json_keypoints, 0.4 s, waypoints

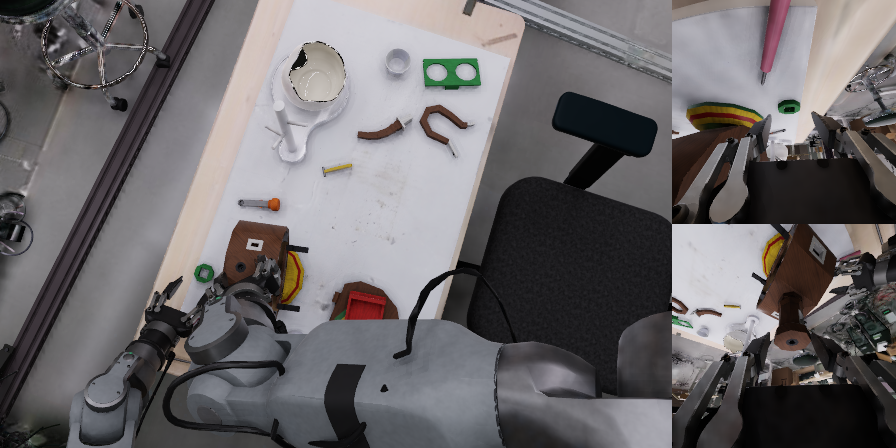R 530 -177 286, 42 -20 -89, 43 90 0, 59. L 624 -70 37, 23 -68 -70, 95 32 0, 56. Camera 399 -233 1037, 8 -11 -99, -78 -62 1
{"right": {"points": [479.7, -152.4, 392.3, 512.6, -212.2, 286.0, 546.7, -141.1, 285.9]}, "left": {"points": [596.2, 10.6, 120.8, 659.4, -58.3, 36.6, 587.8, -82.7, 36.7]}}

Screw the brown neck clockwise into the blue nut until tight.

{"right": {"points": [472.4, -174.2, 391.8, 527.5, -214.0, 285.0, 527.9, -133.8, 285.5]}, "left": {"points": [596.3, 10.3, 121.1, 659.7, -58.4, 36.8, 587.7, -82.9, 36.9]}}
